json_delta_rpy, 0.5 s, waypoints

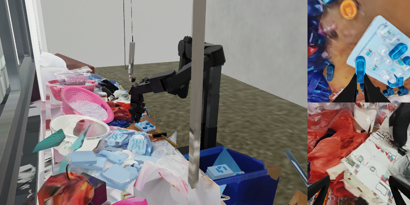R 450 -240 118, 80 -2 -60, -1 -100 3, 99. L 507 102 45, 1 -1 -100, -73 68 -1, 10. Camera 976 1756 807, -31 -89 -34, -94 33 0

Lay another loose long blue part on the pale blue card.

{"right": {"position": {"x": -0.1, "y": 0.0, "z": -0.2}, "rotation": {"roll": 0.0, "pitch": 0.1, "yaw": 0.0}}, "left": {"position": {"x": -5.1, "y": 0.3, "z": -15.3}, "rotation": {"roll": 0.0, "pitch": 0.5, "yaw": -0.1}, "grip": 0.05}}
